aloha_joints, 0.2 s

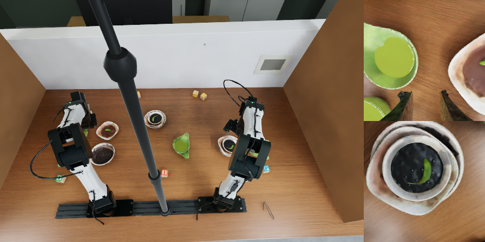R joints -20 96 77 -70 0 19, 282 -352 145, 1 0 -100, -63 -77 -1, 100. L joints 18 110 84 -48 -10 3, 393 412 105, 20 25 -95, 31 -93 -18, 24. Camera -175 -49 995, 55 -4 -83, -4 -100 2
[0.320, 1.924, 1.467, -0.830, -0.170, 0.056, 0.24, -0.350, 1.680, 1.342, -1.224, 0.000, 0.329, 0.99]

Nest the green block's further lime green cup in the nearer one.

[0.331, 2.034, 1.607, -0.916, -0.217, 0.027, 0.24, -0.351, 1.689, 1.347, -1.233, 0.000, 0.327, 1.00]
